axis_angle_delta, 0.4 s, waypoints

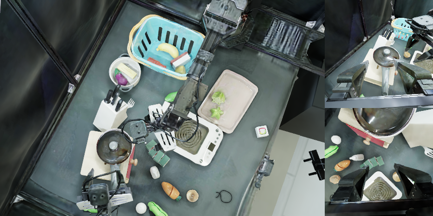R 67 80 121, 28 33 -90, 68 -73 -5, 62. L 148 240 213, 49 -78 -38, -84 -54 3, 62. Camera -47 257 1250, 11 -24 -96, -91 -41 0

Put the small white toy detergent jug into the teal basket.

right position: -2.8 5.4 1.2; rotation: 0.89 0.13 0.44 1.7
left position: 1.7 0.7 1.0; rotation: -0.09 -0.20 0.98 3.8
